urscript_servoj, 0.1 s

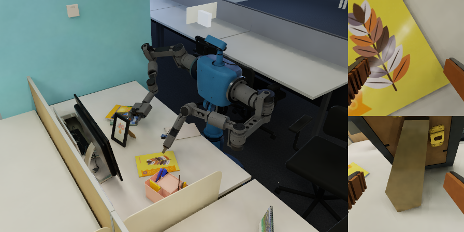R joints -27 36 -110 -10 30 106, 516 -211 100, 84 43 -33, 34 -89 -31, 68. L joints 3 78 -83 -75 70 -21, 456 95 67, 30 -24 -92, -78 -62 -9, 67. Camera 1211 1300 1269, -46 -68 -56, -83 56 0
servoj([-0.4635, 0.6214, -1.9254, -0.1681, 0.5297, 1.8430]) # right
rq_move(0) # right
servoj([0.0506, 1.3536, -1.4516, -1.3069, 1.2221, -0.3636]) # left
rq_move(3) # left

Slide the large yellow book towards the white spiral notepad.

servoj([0.0848, 1.3292, -1.3679, -1.1962, 1.1154, -0.5756]) # left
rq_move(0) # left
